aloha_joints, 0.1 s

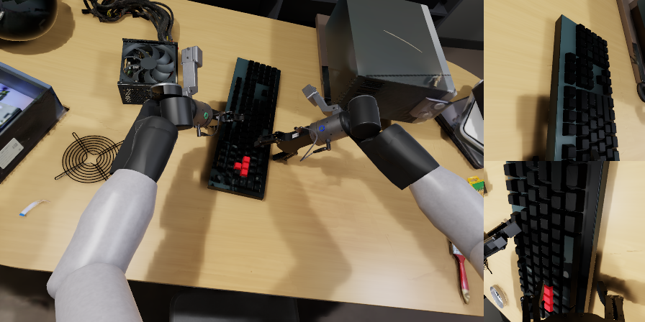R joints 48 23 -51 -62 136 52 -49, 507 -19 41, 7 61 -79, -17 -77 -62, 70. L joints -44 21 41 -59 -86 54 14, 595 88 37, 38 -54 -75, -11 -84 54, 69. Camera 135 205 726, 44 -19 -88, -7 -98 18
[-0.771, 0.375, 0.709, -1.038, -1.502, 0.945, 0.247, 0.99, 0.835, 0.408, -0.897, -1.082, 2.376, 0.913, -0.847, 1.00]

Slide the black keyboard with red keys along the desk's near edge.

[-0.772, 0.375, 0.709, -1.038, -1.502, 0.945, 0.247, 1.00, 0.826, 0.400, -0.881, -1.078, 2.371, 0.918, -0.852, 1.00]
